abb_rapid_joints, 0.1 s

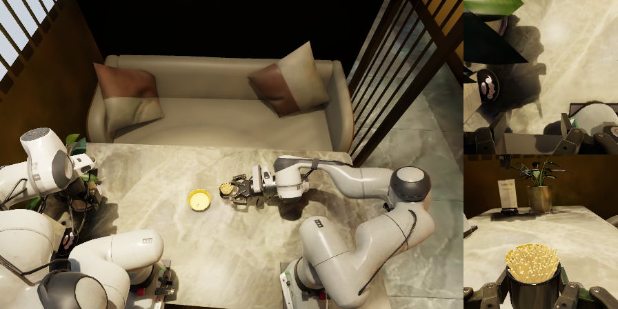R joints 111 -79 -118 -151 32 168 -143, 340 12 71, -2 97 -22, 100 2 -2, 59. L joints 14 -48 26 -161 24 104 22, 180 501 242, -19 -3 -98, 1 -100 3, 71. Camera -177 -13 1165, 54 0 -84, 2 -100 1
T_ROB_R: MoveAbsJ [111.2,-78.7,-118.4,-150.9,32.2,167.8,-143.4], vmax, fine, tool0;
T_ROB_R: g_MoveTo 59.3;
T_ROB_L: MoveAbsJ [14.2,-47.5,25.7,-161.0,23.9,103.7,21.6], vmax, fine, tool0;
T_ROB_L: g_MoveTo 70.8;

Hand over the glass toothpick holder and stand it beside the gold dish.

T_ROB_R: MoveAbsJ [105.4,-73.7,-121.5,-154.8,29.7,162.8,-145.7], vmax, fine, tool0;
T_ROB_R: g_MoveTo 18.8;
T_ROB_L: MoveAbsJ [21.0,-56.4,31.1,-164.6,30.6,105.9,29.3], vmax, fine, tool0;
T_ROB_L: g_MoveTo 71.2;
